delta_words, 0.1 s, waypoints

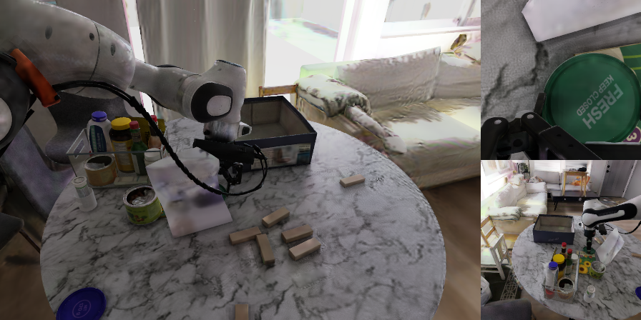R -75 542 627, -16 97 -18, -99 -16 0, 82. Camera 571, 0 57 82, 100 -1 0

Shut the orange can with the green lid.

R left 10 up 70 away 10 tipnear 1 close 40
